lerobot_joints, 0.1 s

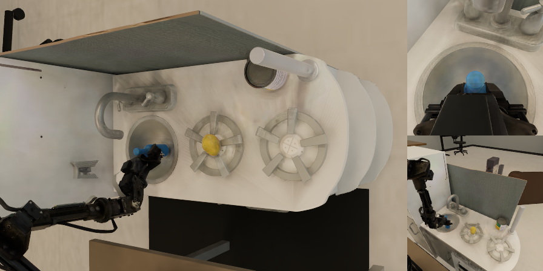R joints 30 56 36 8 -48 1, 301 151 4, 66 26 -71, 37 -93 0, 30. Camera 354 -496 748, -1 56 -83, 0 -83 -56
{"j1.pos": 29.7, "j2.pos": 56.4, "j3.pos": 36.1, "j4.pos": 7.8, "j5.pos": -47.6, "j6.pos": 0.8, "grip.pos": 54}

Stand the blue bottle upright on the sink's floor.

{"j1.pos": 29.8, "j2.pos": 58.9, "j3.pos": 34.9, "j4.pos": 7.3, "j5.pos": -50.1, "j6.pos": 1.7, "grip.pos": 0}
